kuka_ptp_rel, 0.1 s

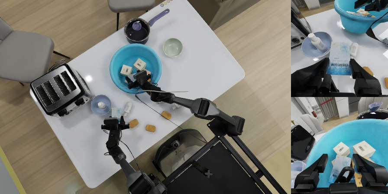R joints 34 142 -125 -51 26 84, 602 6 115, 86 11 -51, -5 -96 -29, 68. L joints 6 114 -67 -67 33 94, 458 240 90, 59 -39 -71, -59 -81 -5, 50. Camera 299 137 1258, 13 -10 -99, -61 -80 0

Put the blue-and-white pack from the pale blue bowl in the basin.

R: PTP_REL {A1 0.08, A2 -2.58, A3 3.16, A4 -0.24, A5 -0.33, A6 0.16}
R: GRIP(68.9)
L: PTP_REL {A1 -0.22, A2 -0.14, A3 -0.34, A4 0.43, A5 -0.13, A6 -0.76}
L: GRIP(46.4)
